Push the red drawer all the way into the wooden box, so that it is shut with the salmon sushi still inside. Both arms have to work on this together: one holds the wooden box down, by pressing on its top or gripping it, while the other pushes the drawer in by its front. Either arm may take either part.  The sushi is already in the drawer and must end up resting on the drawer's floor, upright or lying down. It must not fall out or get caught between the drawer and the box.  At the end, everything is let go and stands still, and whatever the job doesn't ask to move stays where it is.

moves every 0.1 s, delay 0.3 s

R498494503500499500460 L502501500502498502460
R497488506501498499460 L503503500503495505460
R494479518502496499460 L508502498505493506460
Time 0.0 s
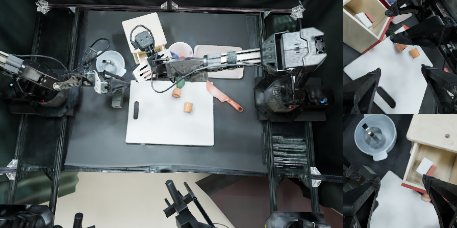C578 R472688334448575541575518563062 L460687317588542521546432443062

R493475531502495499470 L512502497505491507470
R493473536502495500483 L513502497505491507483
R495477540502496501500 L515504498505490507500
R496481540502495501500 L518506498505490507500
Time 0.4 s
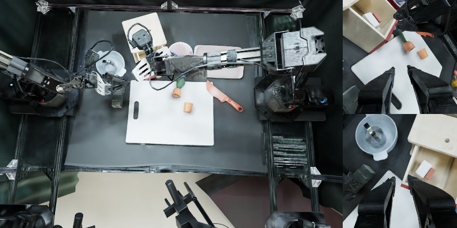C578 R472686335449576539573515567017 L460689318584547527553437443017

R496483539502495501500 L519506498505491507500
R497486541502495501500 L519506499506491507500
R498491542502494500500 L520507499506490507500
R498493539502495501500 L519506498505491507500
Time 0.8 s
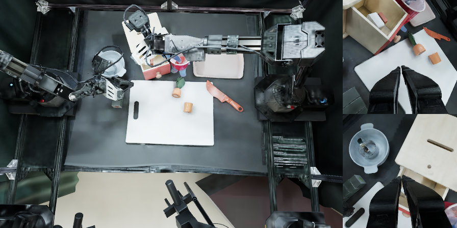C578 R471680349448576538567510573000 L465693318573554542568450446000

R499497541502495501500 L519507498505491507500
R499500541503494501500 L520507499506491507500
R499501539502495501500 L518506499506492506500
R499508537502496501500 L518506500505491507500
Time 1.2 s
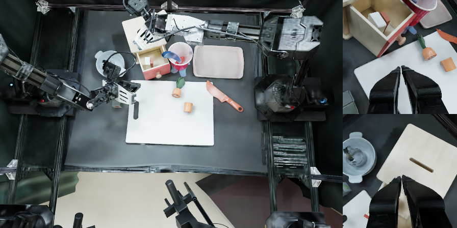C578 R472680362447577536561506579000 L470698319561558554579462451000

R499513531502495501500 L518507501505491507500
R499515527502495500500 L517505502505491505500
R498508519502497501500 L513501503503493503500
R498507513 L511502505503493503500
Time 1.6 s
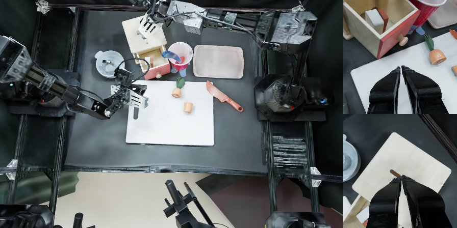C578 R472684375446577534555502584000 L475703319549559564587475457000

R497506507 L511502506503493503500
R497507505 L510503506504493504500
R500510505 L509500505503494503500
R500508505 L508499504502495501500
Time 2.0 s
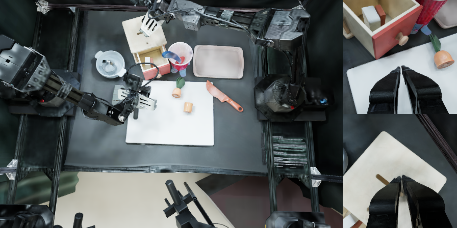C578 R473690380445577533552500586000 L479706319538559571592484463000

R500504505 L507496504501496500500
R501503505 L505497504502495501500
R501503505 L504497505503493503500
R502505504 L505498506504493504500
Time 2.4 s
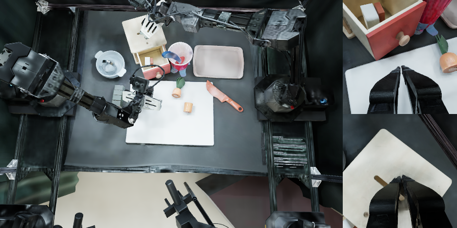C578 R472693380445577533551500586000 L480709321531558575594491468000

R502505504 L504497506504493504500
R503506504 L504495504502495501500
R502506503 L504493502500497499500
R503505503 L505492501
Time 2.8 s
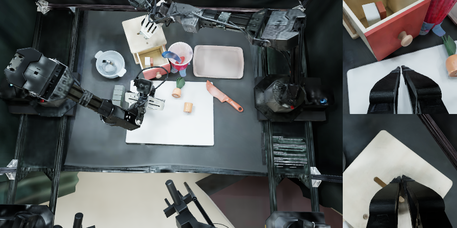C578 R471693381444576533551500586000 L481712322522556580597499474000

R503505504 L504492501
R503506503 L504491501
R503506503 L504491501
R503505503 L504492501
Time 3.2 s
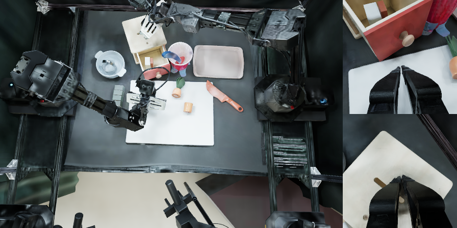C578 R471693381443575534551500586000 L480712322518555581597502477000

R503505503 L503493501
R503505503 L503494500
R503505503 L502496499
R502505503 L501497500
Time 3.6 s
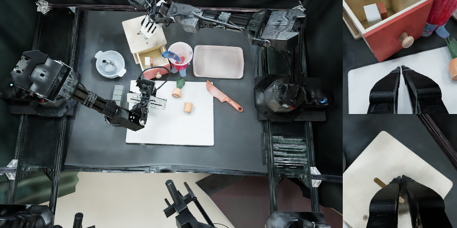C578 R471693381443575534551500586000 L481712323518555581597501478000

R503505503
R503505503
R503505503
R503505503
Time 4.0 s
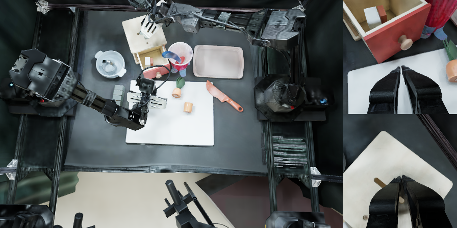C578 R471693381443575534551500586000 L481710323519556581598500478000

R503505503
R502507502 L498500505
R501509500 L497499510
R501511499 L493499519
R502513498 L491500525
R502512497 L489501527
R503512496 L488501527
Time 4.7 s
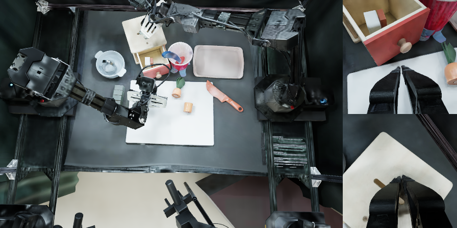C578 R471693381443574534551500586000 L482709324519555581597499477000

R502512496 L486502531
R503512496 L485503535
R502511496 L483504539
R503512497498500497500 L482504540
